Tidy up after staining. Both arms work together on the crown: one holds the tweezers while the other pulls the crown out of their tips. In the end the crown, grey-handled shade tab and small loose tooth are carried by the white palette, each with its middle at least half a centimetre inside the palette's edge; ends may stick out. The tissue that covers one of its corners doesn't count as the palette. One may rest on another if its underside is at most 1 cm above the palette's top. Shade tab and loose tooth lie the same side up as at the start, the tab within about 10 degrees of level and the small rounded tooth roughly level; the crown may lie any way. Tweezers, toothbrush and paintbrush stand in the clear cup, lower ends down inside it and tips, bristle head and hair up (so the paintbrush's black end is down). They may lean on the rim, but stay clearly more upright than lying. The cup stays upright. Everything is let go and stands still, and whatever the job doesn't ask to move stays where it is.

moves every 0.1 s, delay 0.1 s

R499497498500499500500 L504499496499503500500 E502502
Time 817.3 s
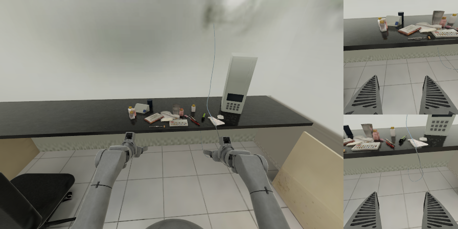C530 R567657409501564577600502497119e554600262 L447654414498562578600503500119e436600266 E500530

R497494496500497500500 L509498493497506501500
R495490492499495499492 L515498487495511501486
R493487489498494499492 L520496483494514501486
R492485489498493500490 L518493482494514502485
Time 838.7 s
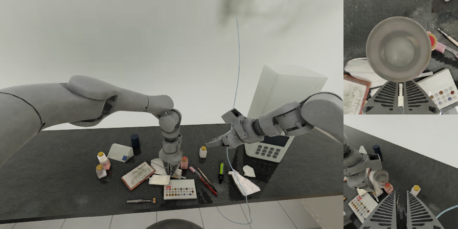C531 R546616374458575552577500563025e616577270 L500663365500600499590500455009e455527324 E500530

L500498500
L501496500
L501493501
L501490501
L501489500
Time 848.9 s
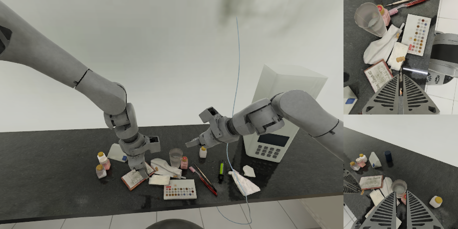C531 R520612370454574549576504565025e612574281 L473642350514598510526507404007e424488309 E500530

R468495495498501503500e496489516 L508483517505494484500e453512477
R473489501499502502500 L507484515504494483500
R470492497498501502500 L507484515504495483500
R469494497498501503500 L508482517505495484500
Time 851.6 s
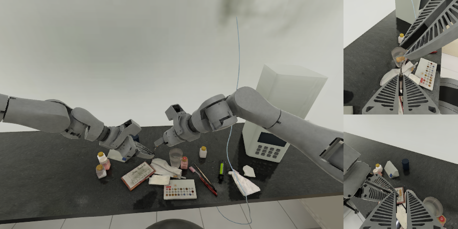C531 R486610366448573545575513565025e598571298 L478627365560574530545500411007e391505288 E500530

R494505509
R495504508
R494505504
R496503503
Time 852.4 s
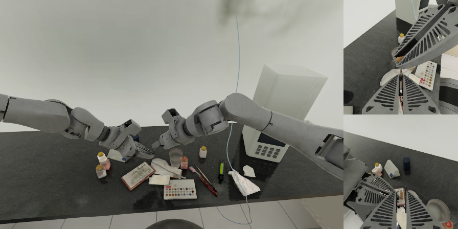C531 R483614369448573545575514565019e598570299 L479627365560574530545500411007e391505288 E500530

R500499501500500500492
R500499501500500500493
R500500500500500500495
R500500500500500500495
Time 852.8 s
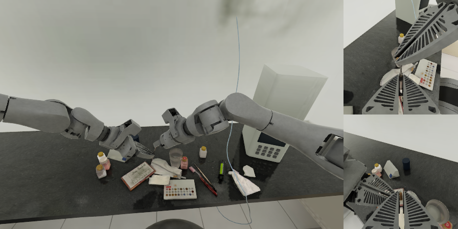C531 R483614369448572545575514565008e598570299 L479627365560574530545500411007e391505288 E500530

R500500500500500500495
R500500500500500500495
R500500500500500500495
R500500500500500500495
R500500500500500500506
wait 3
R501498499
R502497499
R503495498
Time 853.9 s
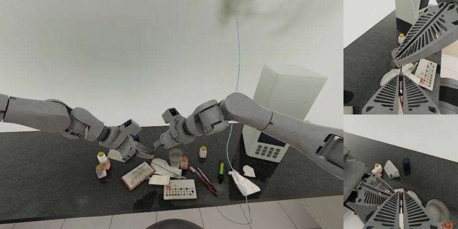C531 R483614369448572545575514564006e598569299 L479627365560574530545500411007e391504288 E500530

R504493498
R505492498
R505492498e509488502
R505494498e509487502
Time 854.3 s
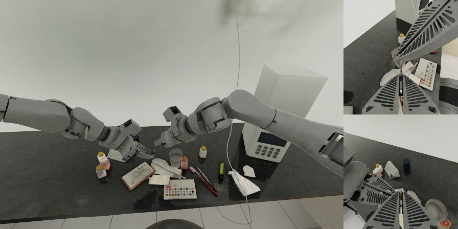C531 R484611368448573545575514565006e599568299 L479627365560574530545500411007e391504288 E500530

R503493500
R501497500
hold
hold
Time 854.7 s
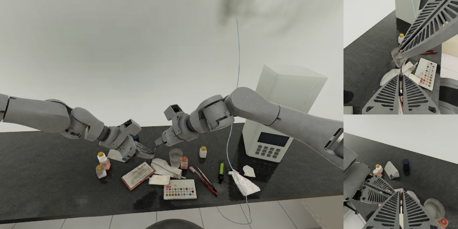C531 R485610368448572545575514565006e602565299 L479627365560574530545500411007e391504288 E500530

hold
R509504496500500499500
R517506494500501498500
R531513489500501496500
R542518486500502495500
R545525484500501494500 L505498503
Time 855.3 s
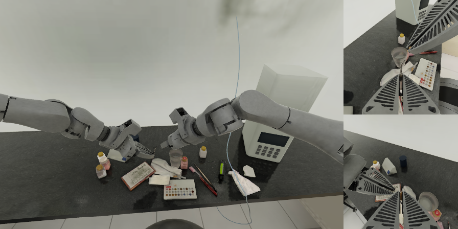C531 R493613365451574546576511564006e607565295 L479627365560574530545500411007e391504288 E500530

R541529484500501494500 L510497506
R534536484499501494500 L518495510
R529541484498500494500 L523493513
R524547483497499494500 L525494514
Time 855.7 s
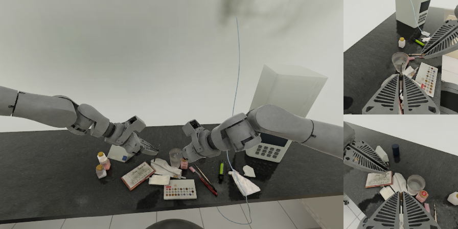C531 R508624360458578547578505563006e616565285 L485624369560574531545500411007e394503292 E500530

R521549483497499494500 L525497514499500502500
R519549482497499495500 L524500513498499503500
R519549483497500495500 L524501512498499504500
R514541488497500496500 L523503513497498505500
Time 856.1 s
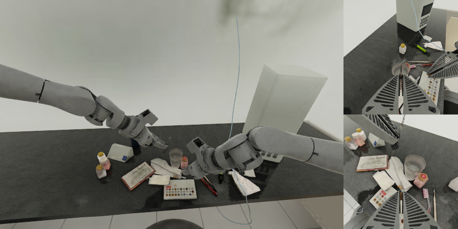C531 R516643354463582544577500564006e618569279 L495621375559575530547500411007e403499300 E500530

R508532492 L523504513497497505500e525499521
R503520496 L523505512497497505500e525501520
R500513496 L521509510496497505500
R500506498 L517507509498498505500
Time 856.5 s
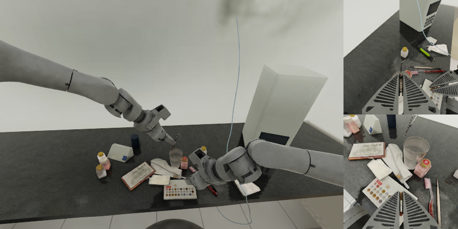C531 R520654351466584542577499564006e618572275 L505620381553579530551499414007e413498308 E500530

R499503498 L513505506499499504500
L506503502
L501502501
hold
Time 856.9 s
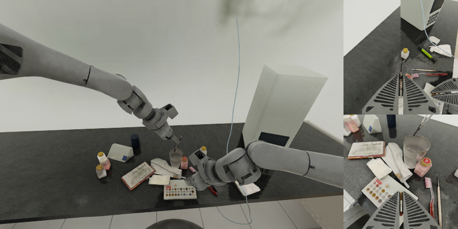C531 R519654351466584542577499564006e618572275 L510621383549582530552500415007e420497312 E500530

hold
hold
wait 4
L500506500
R500501500 L500512500
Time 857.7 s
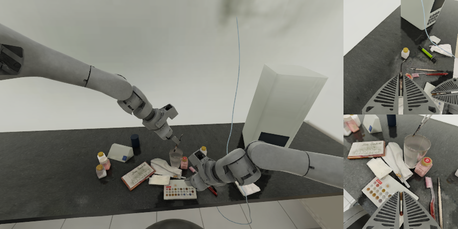C531 R519655351465584542577500564006e618572275 L510623383549582530552500415007e421498312 E500530

R500503500 L500520501
R500505500 L499526501
R500505500 L499529500
R499505500 L500530500
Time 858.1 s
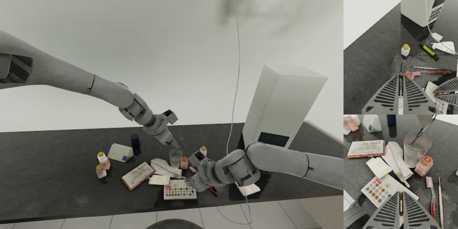C531 R519656351465584542577500564006e617573274 L510630383549582530552500415007e422502314 E500530

R499504500 L500527500
R499504499 L500525500e499521505
R500505499 L500519500e498518503
R500505500 L498518498
